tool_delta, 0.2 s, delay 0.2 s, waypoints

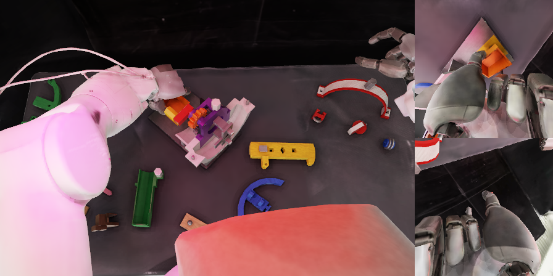R 391 588 456, -52 69 50, -64 8 -77, 52, tips -53 -64 201, -50 -127 201, -25 -78 96, -5 -81 91, 14 -87 81. L -104 747 410, -11 97 20, 67 -8 74, 52, tips -51 65 198, -52 129 199, -26 76 99, -5 79 94, 13 84 84. Camera 803, 0 93 37, 100 0 0

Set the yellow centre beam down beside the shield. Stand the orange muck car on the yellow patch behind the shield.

R500500500500501500503t500500500i500500500m500500500 L500500500501500500513t498496500i499502500
